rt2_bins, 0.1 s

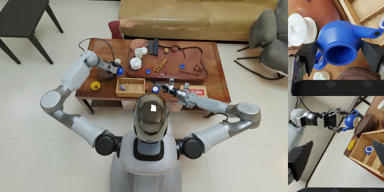R 467 -21 209, 41 91 4, 48 -18 -86, 85. L 590 233 157, 30 -51 -81, -74 41 -53, 62. Camera -157 22 1176, 47 1 -88, 4 -100 1

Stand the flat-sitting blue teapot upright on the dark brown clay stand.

0 128 128 128 128 128 128 20 133 138 125 143 129 127 118
